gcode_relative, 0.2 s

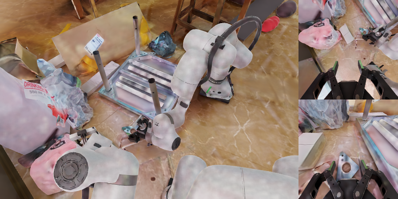R 374 132 27, 82 -16 -54, -19 -98 0, 86. L 339 419 338, 21 -20 -96, -67 -74 0, 68. Camera 100 490 1024, 22 -50 -84, -92 -40 0

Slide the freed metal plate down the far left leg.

T1 G91 G1 X-0.8 Y0.3 Z-4.5 A0.0 B-0.2 C-1.3 S85.6
T2 G91 G1 X0.0 Y0.0 Z0.0 A0.0 B0.0 C0.0 S69.3
